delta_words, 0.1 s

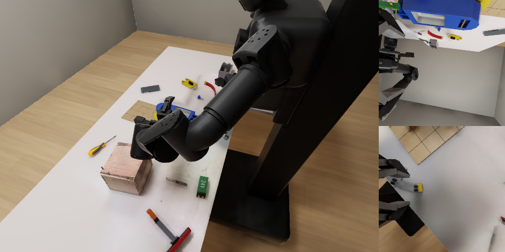R 226 773 846, 2 100 0, 88 -1 48, 48. L -68 599 700, 34 0 94, -12 -99 4, 92. Camera 851, 0 73 68, 100 0 0

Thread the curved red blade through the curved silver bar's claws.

R left 2 down 4 tipaway 0 close 1 L close 1
